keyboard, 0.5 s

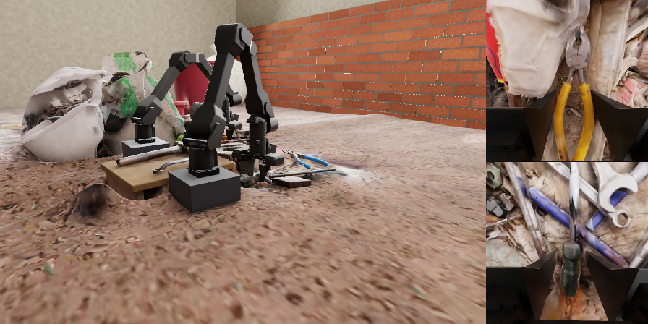R 46 344 1032, -1 100 -3, 75 -1 -66, 45. L -88 305 1524, 3 99 13, 75 6 -66, 45. Camera 480, 0 27 96, 100 0 0

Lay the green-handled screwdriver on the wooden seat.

R> d1 f3 x1 L> d1 f3 x45
